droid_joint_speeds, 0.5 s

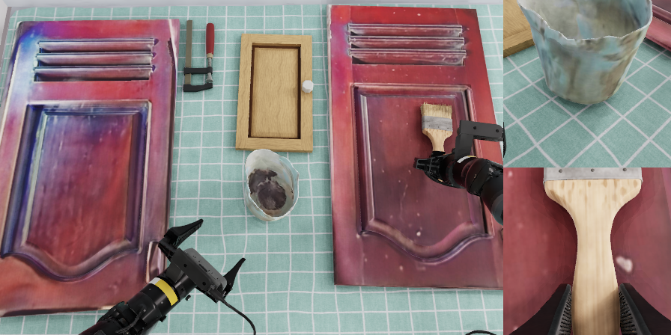R joints -11 106 -57 13 18 -13, 412 -361 53, 49 -7 -87, -15 -99 0, 27. L joints -44 75 -12 0 -32 0, 230 95 107, 66 -60 -45, -68 -74 0, 99. Camera 87 34 933, 33 0 -94, 0 -100 0

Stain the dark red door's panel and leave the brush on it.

[0.00, 0.00, 0.01, -0.01, 0.00, 0.02, 0.76, 0.00, 0.00, 0.00, 0.00, 0.00, 0.00, 0.00]
